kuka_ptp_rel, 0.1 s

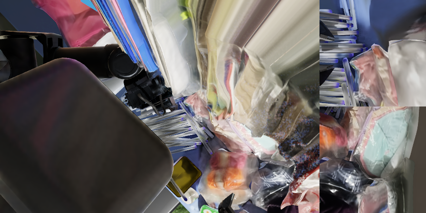R joints 85 -60 -16 -133 -41 -9 -20, 223 -307 160, 80 21 -57, 25 -97 0, 106. L joints -6 23 -39 -111 86 68 69, 283 42 61, 28 -13 -95, -40 -92 1, 39. Camera 138 -60 929, 12 12 -98, 71 -71 0

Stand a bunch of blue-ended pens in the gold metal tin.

R: GRIP(106.5)
L: PTP_REL {A1 0.03, A2 0.03, A3 -0.01, A4 -0.04, A5 -0.04, A6 -0.03, A7 -0.06}
L: GRIP(39.2)
